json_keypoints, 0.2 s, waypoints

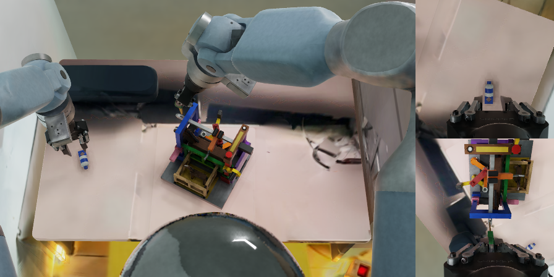R 580 3 210, 20 29 -94, -82 57 0, 9. L 552 257 71, 0 0 -100, -21 98 0, 33. Camera 5 8 1215, 43 -5 -90, -11 -99 0
{"right": {"points": [556.0, -31.1, 322.8, 591.9, -5.1, 210.3, 567.7, 11.6, 210.3]}, "left": {"points": [552.9, 257.4, 191.4, 546.9, 282.7, 71.4, 557.8, 231.1, 71.5]}}

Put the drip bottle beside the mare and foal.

{"right": {"points": [555.9, -30.2, 323.4, 588.1, -1.5, 211.0, 571.6, 9.9, 210.9]}, "left": {"points": [553.9, 254.4, 179.8, 547.6, 280.1, 59.7, 558.9, 227.1, 59.9]}}
